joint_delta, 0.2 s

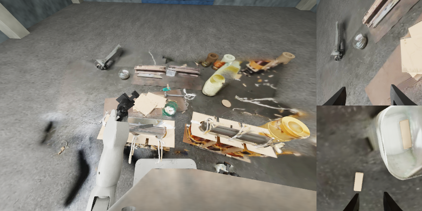R joints 39 -27 -2 75 -47 -33 -10, 68 -497 112, 6 -9 -99, -40 -91 6, 26. L joints -9 12 0 -118 -52 32 35, 570 277 599, 89 6 -46, -34 -60 -72, 47. Torso joints -607. Base. Camera 161 59 1157, 51 0 -86, 0 -100 0

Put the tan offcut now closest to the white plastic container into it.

R511521488508487514496511 L500500500500500500500501 B500500500
